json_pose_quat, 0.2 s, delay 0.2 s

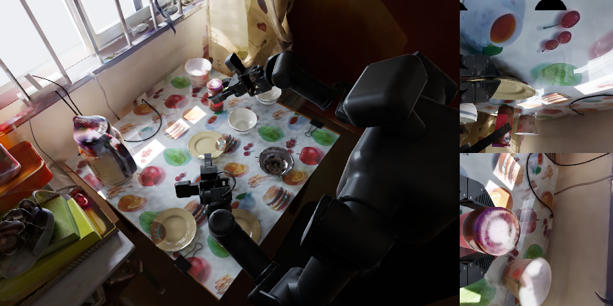R 659 -194 73, 76 20 -62, 25 -97 0, 66. L 504 51 29, 57 -65 -51, 33 -38 86, 6. Camera 70 529 996, 32 -46 -82, -82 -57 0
{"right": {"position": [0.659, -0.194, 0.073], "rotation": [0.056, -0.892, -0.114, -0.434], "gripper": 0.066}, "left": {"position": [0.504, 0.051, 0.029], "rotation": [0.466, 0.812, 0.304, 0.174], "gripper": 0.006}}

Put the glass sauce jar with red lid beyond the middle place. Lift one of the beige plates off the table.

{"right": {"position": [0.659, -0.193, 0.073], "gripper": 0.048}, "left": {"position": [0.503, 0.052, 0.028], "rotation": [0.461, 0.815, 0.304, 0.174], "gripper": 0.000}}
